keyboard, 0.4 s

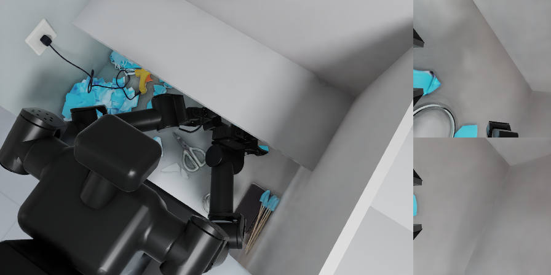R 215 1362 319, 69 72 -3, -5 0 -100, 41. L 93 1382 421, 76 64 11, 13 2 -99, 44. Camera 1431, 0 97 25, 100 0 0

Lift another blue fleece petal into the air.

L> a50 r6 w22 q26
